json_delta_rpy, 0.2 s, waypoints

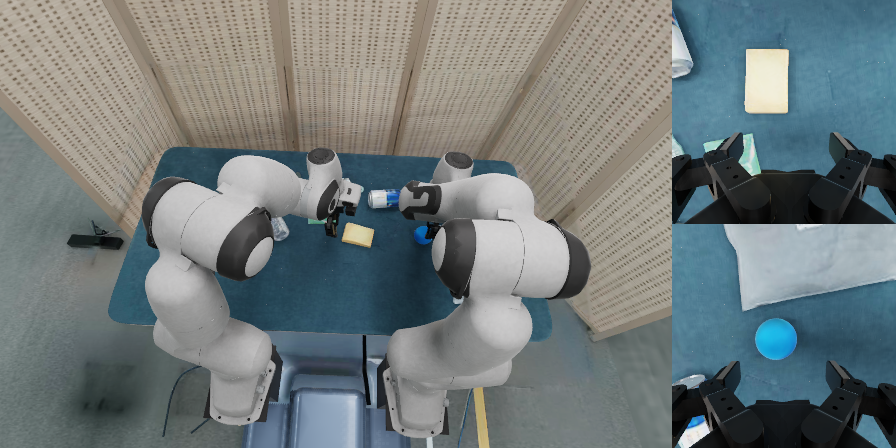R 451 -287 122, 0 0 -100, -100 0 0, 85. L 436 5 119, -2 -15 -99, -99 16 -1, 85. Camera -158 -3 1159, 49 1 -87, 6 -100 2

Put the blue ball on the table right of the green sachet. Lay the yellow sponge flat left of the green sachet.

{"right": {"position": {"x": 10.2, "y": -7.6, "z": -15.6}, "rotation": {"roll": 0.1, "pitch": -0.1, "yaw": 0.5}}, "left": {"position": {"x": 13.0, "y": -33.9, "z": -26.6}, "rotation": {"roll": -1.7, "pitch": 1.0, "yaw": 0.0}}}
